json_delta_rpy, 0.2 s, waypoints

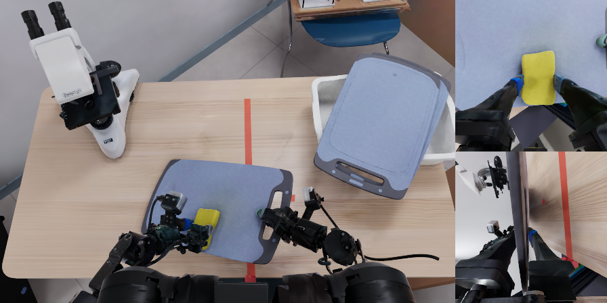R 212 -30 140, 47 78 -42, -16 -39 -91, 7. L 194 115 106, 38 -55 -74, -34 -83 44, 51. Camera -3 1 994, 40 5 -91, -1 -100 -6

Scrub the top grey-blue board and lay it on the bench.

{"right": {"position": {"x": 0.1, "y": 0.0, "z": 0.0}, "grip": 0.00}, "left": {"position": {"x": 7.5, "y": 40.1, "z": -21.9}, "rotation": {"roll": 2.7, "pitch": 2.4, "yaw": 4.1}, "grip": 0.11}}
